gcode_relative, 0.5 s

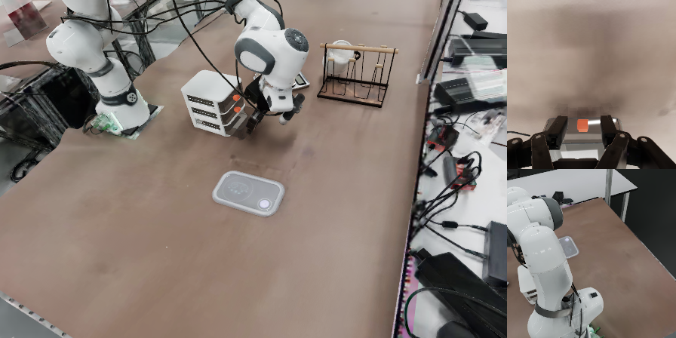R 491 77 26, -44 3 -90, -8 -100 0, 46. Camera 885 -609 708, -35 56 -75, 91 41 -12

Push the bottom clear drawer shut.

G91 G1 X-31.2 Y6.4 Z0.0 A0.2 B0.3 C0.1 S45.6
